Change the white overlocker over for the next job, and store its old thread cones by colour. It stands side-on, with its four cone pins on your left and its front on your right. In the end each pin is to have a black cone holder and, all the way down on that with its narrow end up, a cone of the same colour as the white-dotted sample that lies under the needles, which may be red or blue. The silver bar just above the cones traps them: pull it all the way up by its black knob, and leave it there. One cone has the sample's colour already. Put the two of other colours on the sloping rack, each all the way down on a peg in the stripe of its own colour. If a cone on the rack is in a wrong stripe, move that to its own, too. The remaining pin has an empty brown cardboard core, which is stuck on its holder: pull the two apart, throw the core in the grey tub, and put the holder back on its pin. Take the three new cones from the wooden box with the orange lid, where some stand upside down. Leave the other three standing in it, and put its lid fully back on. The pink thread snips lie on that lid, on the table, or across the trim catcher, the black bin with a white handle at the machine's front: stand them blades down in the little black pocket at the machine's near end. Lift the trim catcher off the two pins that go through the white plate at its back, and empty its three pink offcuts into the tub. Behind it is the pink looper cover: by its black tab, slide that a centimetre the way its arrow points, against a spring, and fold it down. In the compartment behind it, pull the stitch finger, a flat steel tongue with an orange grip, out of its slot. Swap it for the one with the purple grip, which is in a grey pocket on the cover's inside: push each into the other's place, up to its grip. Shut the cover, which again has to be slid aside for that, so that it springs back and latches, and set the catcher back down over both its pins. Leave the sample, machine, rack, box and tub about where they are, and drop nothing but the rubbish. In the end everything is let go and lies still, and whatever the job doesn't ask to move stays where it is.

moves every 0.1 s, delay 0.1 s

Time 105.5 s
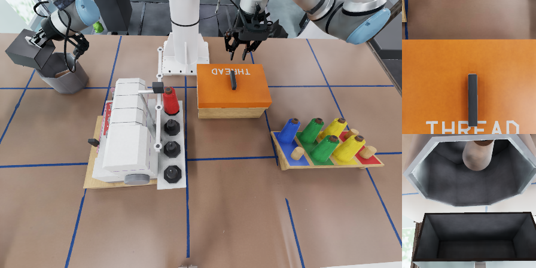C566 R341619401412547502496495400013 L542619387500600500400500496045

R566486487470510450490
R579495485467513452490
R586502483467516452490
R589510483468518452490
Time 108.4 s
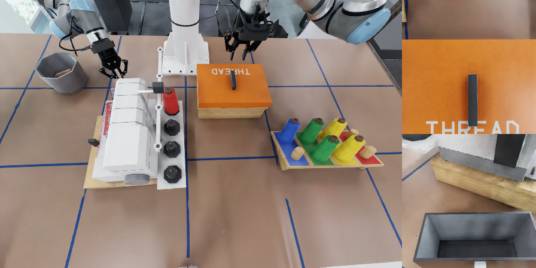C566 R417660386535576446415501447013 L542619387500600500400500496045

R500500500500500501527
R500500500500500500527
R494484507500499500519
R488469514500498500505
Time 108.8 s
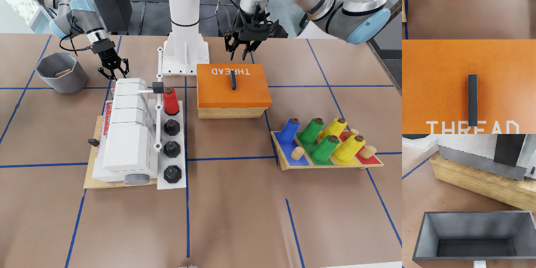C566 R417660386535577446416500446037 L542619387500600500400500496045

R485459495500491501500
R484454474501484502500
R488456449501478503500
R490458431502474504500
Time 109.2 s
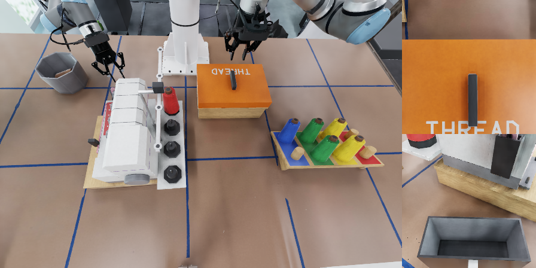C566 R414652385537577448419500442040 L542619387500600500400500496045

R493460421502471504500
R494461415502470504500
R494463412501469504495
R494463411501469504495
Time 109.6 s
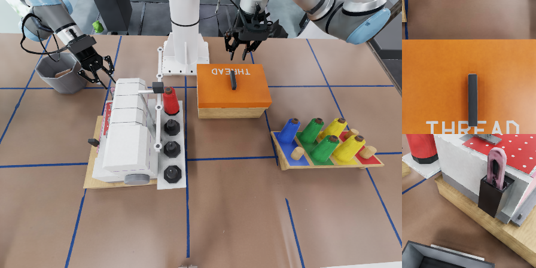C566 R412643367544580459434499425040 L542619387500600500400500496045

R494463410501469504494
R493463409502469504490
R493463409502469504500
R493463409502469504500
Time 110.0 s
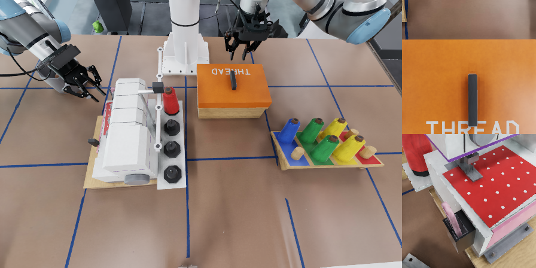C566 R411635345550582473456498410035 L542619387500600500400500496045

R493462409502469504500
R493462409502469504500
R493463410502470504500
R494463411502470504500
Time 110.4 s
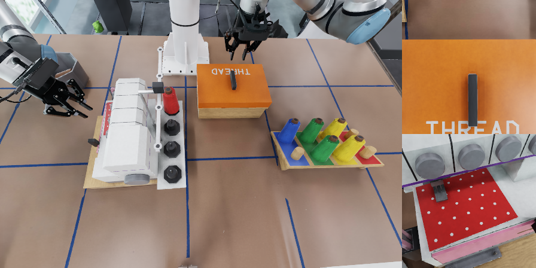C566 R410627324552584488480498402030 L542619387500600500400500496045

R495468423502475504500
R496473435502479503500
R497481456501485502500
R498488473501491501500
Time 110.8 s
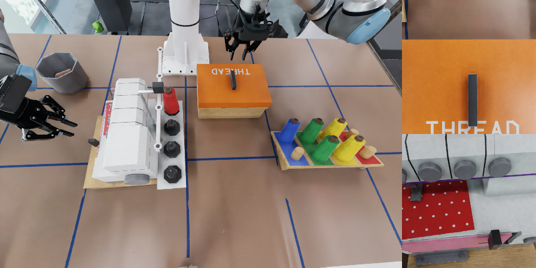C566 R409620305550586501502499400030 L542619387500600500400500496045

R499493485500495500500
R499497493
R499499496
hold
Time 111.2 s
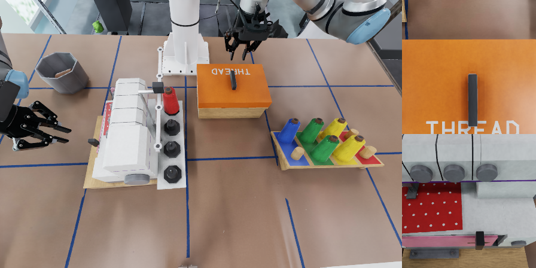C566 R408618300550587504508500400030 L542619387500600500400500496045

hold
hold
hold
hold
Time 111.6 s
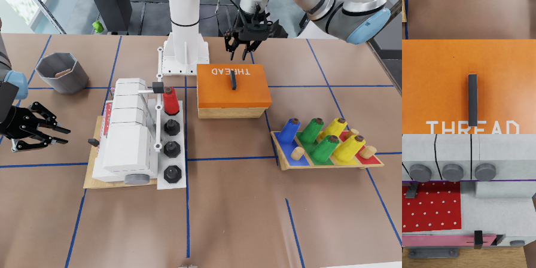C566 R408618299550587504509500400030 L542619387500600500400500496045

hold
R508502501500500506500
R515504500500500511500
R528506500499500520500
R539509500498500527500
R543512501497500530500
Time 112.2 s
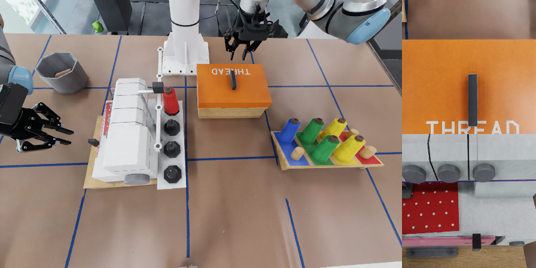C566 R411619298543590503508500400030 L542619387500600500400500496045

R543514502497499530500
R534519503498499524500
R526525503499499517500
R517525500499499510500
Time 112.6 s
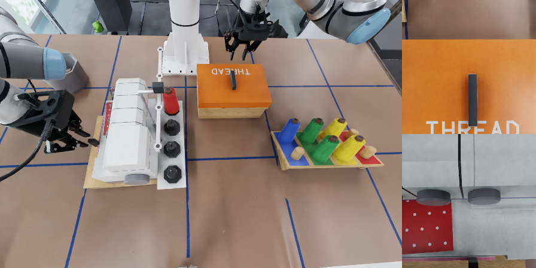C566 R421622298520598501508500400030 L542619387500600500400500496045

R512524496500499505500
R507518491
R505512487
R504507489
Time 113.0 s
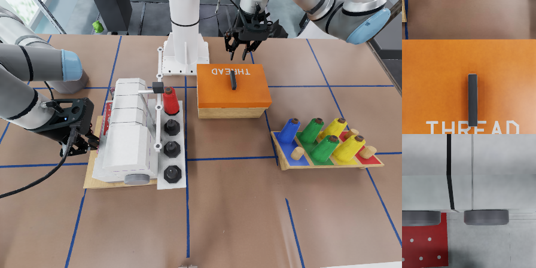C566 R424627297514599501508500400030 L542619387500600500400500496045

R503504492
R496502495500500498500
R489501496500500496500
R483502497500500494500
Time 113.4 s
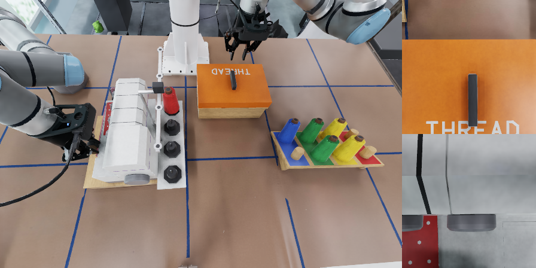C566 R425629295515599501509500400030 L542619387500600500400500496045

R478503497501500493500
R472506498501500490500
R468509498501500488500
R465513498502500485500
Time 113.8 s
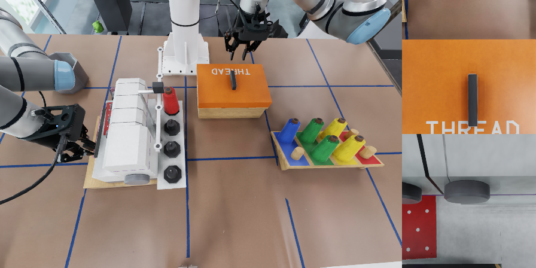C566 R420629294521598502509500400031 L542619387500600500400500496045

R462517498502501483500
R462522498502501482500
R463525498502501482500
R466529499502500482500
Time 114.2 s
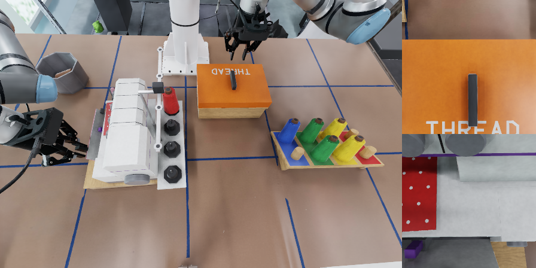C566 R412633293534594503509500400031 L542619387500600500400500496045

R469532500502500482500
R473536500501500482500
R476538501501500481500
R481540501501500481500
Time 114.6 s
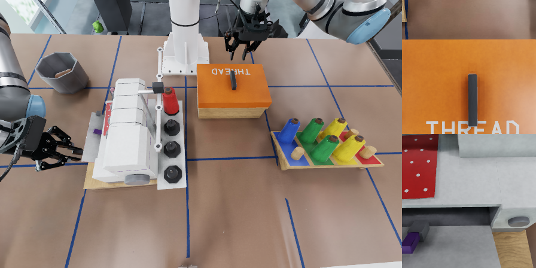C566 R405641292548588504509500400031 L542619387500600500400500496045

R486541501502500481500
R491542502502500483500
R495544503502500485500
R498535508501500490500
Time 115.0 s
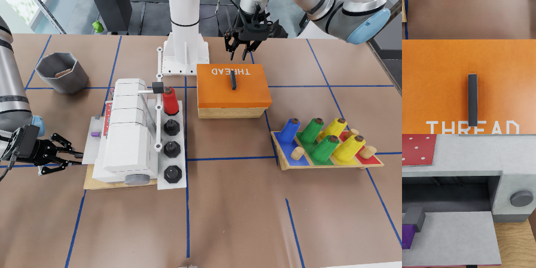C566 R401651292561579505508499400031 L542619387500600500400500496045

R499527513501500494500
R497514516501500497500
R494504517
R487492514
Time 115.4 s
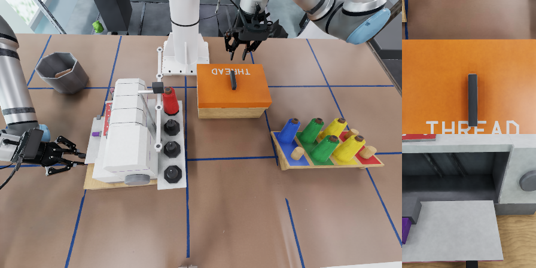C566 R401657294566575505508500400031 L542619387500600500400500496045

R481483509
R483483506
R487486502
R492492502
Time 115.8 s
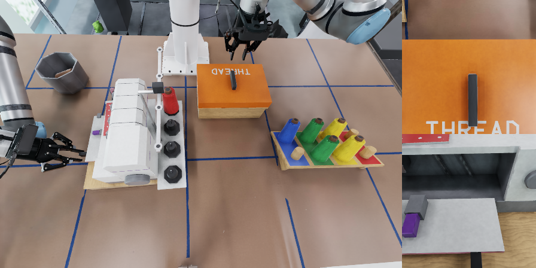C566 R397655296566575506508500400031 L542619387500600500400500496045

R496496501
R498498501
R499499501
hold
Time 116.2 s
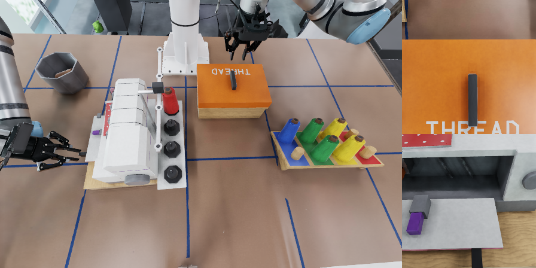C566 R396653296566575506508500400031 L542619387500600500400500496045

hold
hold
hold
hold
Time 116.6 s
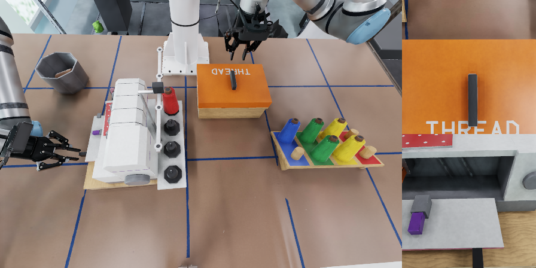C566 R396653296566575506508500400031 L542619387500600500400500496045

R496495516500500496500
R493490532500500493500
R495481556501500488500
R498474575501500484500
R516468580502500480500
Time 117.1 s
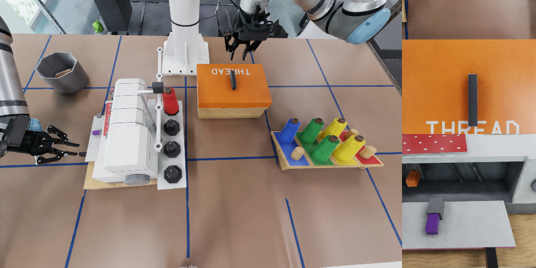C566 R395651303570571505508500400031 L542619387500600500400500496045

R532464579502500478500
R549464565503499478500
R561466552503499479500
R561471537502499483500
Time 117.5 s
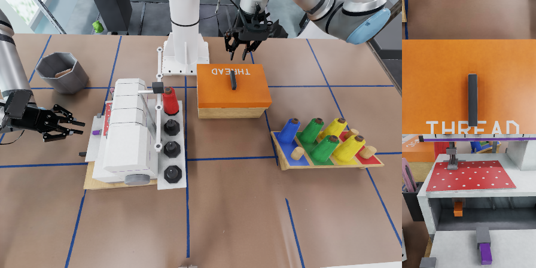C566 R401643321581558506508499400031 L542619387500600500400500496045

R558477526502500486500
R542484516501500490500
R528490510501500494500
R517495505501500496500
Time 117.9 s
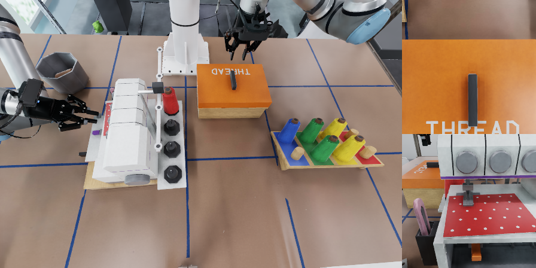C566 R414637328588548507508500400031 L542619387500600500400500496045

R510497503
R506499502
R504500501
R502500501
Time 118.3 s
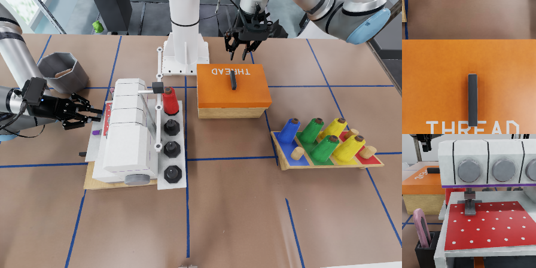C566 R417636328589546507508500400031 L542619387500600500400500496045

hold
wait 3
R506504499
R512507498499499501500
R517509498
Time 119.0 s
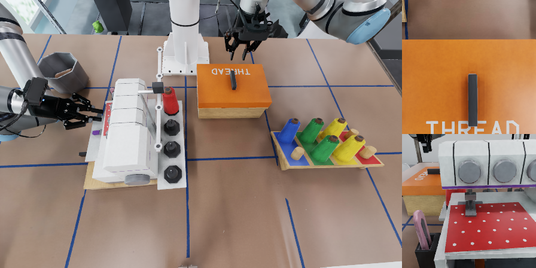C566 R418636329589545508508501400031 L542619387500600500400500496045

R520510498
R520510499
R519510500
R518509501
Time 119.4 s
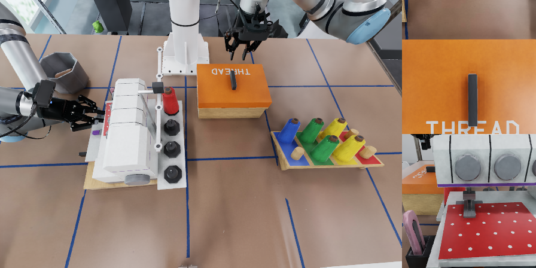C566 R422638328589546508509500400031 L542619387500600500400500496045

R518509501
R513507501
R509504501
R505502500500500500470
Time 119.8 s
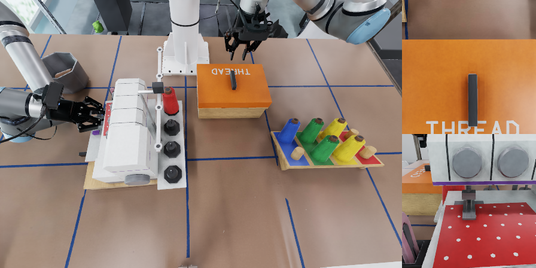C566 R426640329588546508509500400031 L542619387500600500400500496045

R503501500500500500470
R501501500500500500470
hold
R500500500500500500482
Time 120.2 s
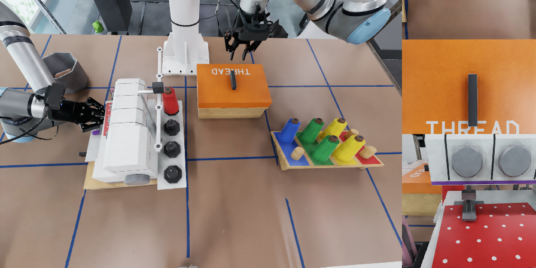C566 R427641329588546508509500400016 L542619387500600500400500496045

R500500500500500500487
R500500500500500500487
R500500500500500500487
R494500499
R487500499
R481500498
R475500497
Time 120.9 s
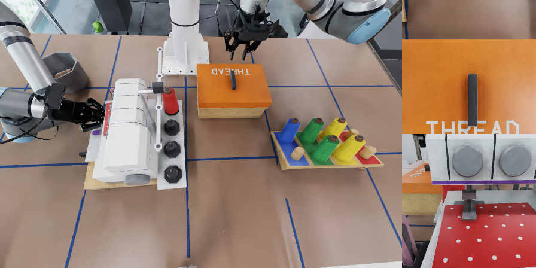C566 R426641329589546508509500400013 L542619387500600500400500496045

R470501497500500502490
R467501497500500504490
R462502496499500508490
R458502496499500512490
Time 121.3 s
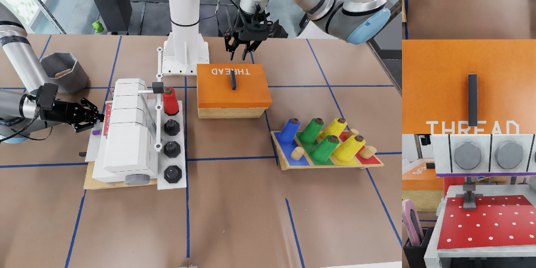C566 R420641328588547508509500400013 L542619387500600500400500496045

R462507496499500512490
R467511497499500511490
R476514498499500508490
R484515498499500505490
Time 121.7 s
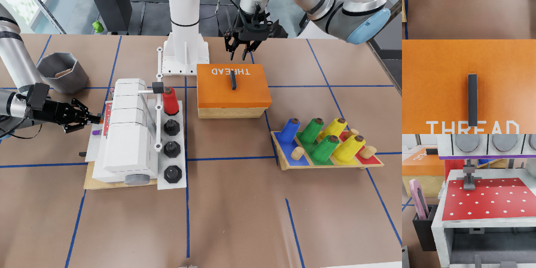C566 R411643327583555508509500400013 L542619387500600500400500496045

R491511499
R495508499
R497505500
R498503500
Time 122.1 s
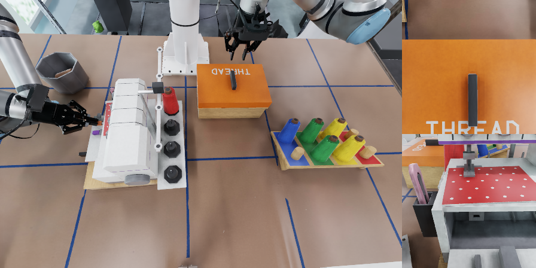C566 R408646327581558508510500400013 L542619387500600500400500496045

hold
hold
hold
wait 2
R500500500500500500515
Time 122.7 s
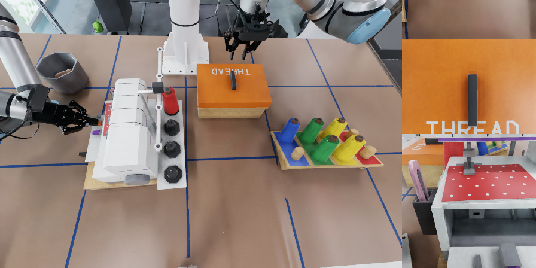C566 R408647327581558508509500400013 L542619387500600500400500496045

R500500500500500500515
R500500500500500500515
R500500500500500500515
R491493497500500499510
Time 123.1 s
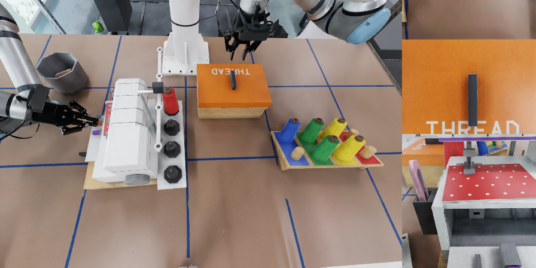C566 R408647327581558508509500400023 L542619387500600500400500496045

R482487494500500498500
R476484482501500494500
R473482472501500489500
R477486467501500488500
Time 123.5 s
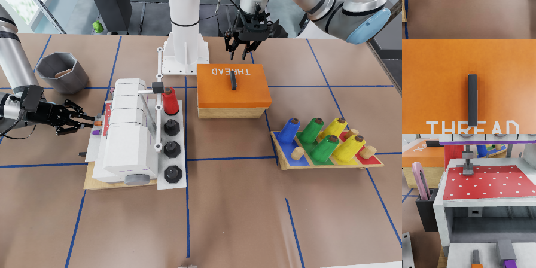C566 R404645326582556508509500400028 L542619387500600500400500496045

R482489467501500487500
R488493475501500490500
R493495483501500493500
R496496490501500496500
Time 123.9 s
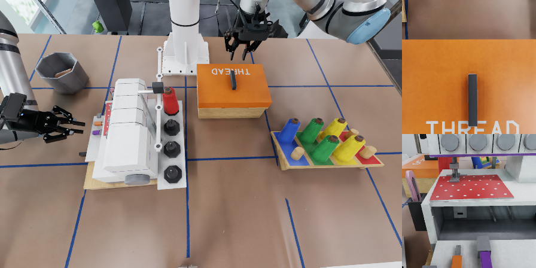C566 R400643318587548508509500400028 L542619387500600500400500496045

R498497494
R499498496
R500498498
R500499499
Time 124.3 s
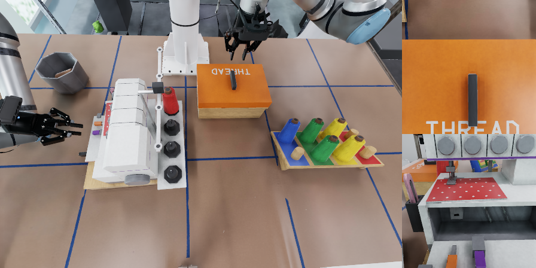C566 R399642317589546509509501400028 L542619387500600500400500496045

R500499499
hold
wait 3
R508503501
R515505501499500500500
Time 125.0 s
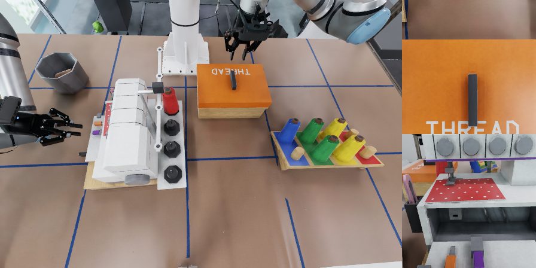C566 R399642316589545509509501400028 L542619387500600500400500496045

R520507501
R524509502
R523510503
R522510503
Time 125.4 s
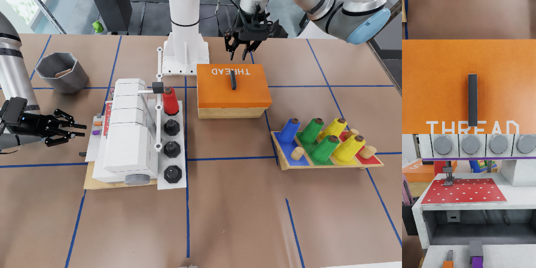C566 R403643316589546508509500400028 L542619387500600500400500496045

R521510503
R520509503
R515507502
R511505502
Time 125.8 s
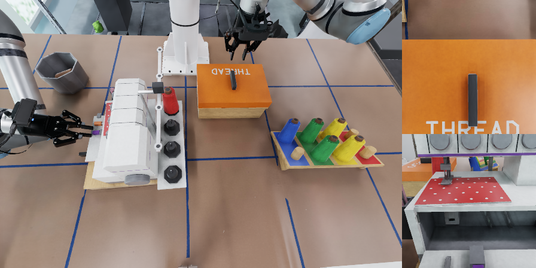C566 R407645317589546508509500400028 L542619387500600500400500496045

R507503501500500499472
R504502501500500499472
R503501501500500500472
R502501501
